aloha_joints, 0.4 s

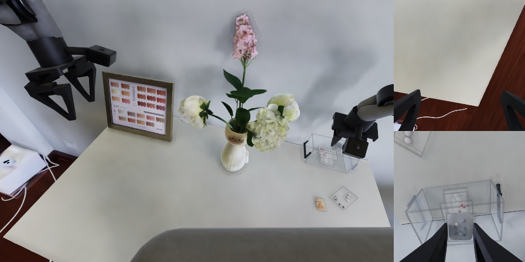R joints -72 61 -84 -74 -40 -46 -39, 451 -374 116, 6 -5 -100, 47 88 -1, 28. L joints -109 66 -100 -88 28 9 -87, 399 312 313, -21 -15 -97, -98 -2 22, 86. Torso joints 589. Base. Camera 65 61 575, 70 0 -72, 0 -100 0
[-1.894, 1.151, -1.740, -1.534, 0.494, 0.152, -1.524, 0.95, -1.261, 1.066, -1.461, -1.283, -0.704, -0.803, -0.675, 0.31, 0.589, 0.000, 0.000, 0.000]

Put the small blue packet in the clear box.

[-1.894, 1.151, -1.740, -1.534, 0.494, 0.152, -1.524, 0.96, -1.163, 0.934, -1.301, -1.045, -1.022, -0.976, -0.455, 0.18, 0.589, 0.000, 0.000, 0.000]
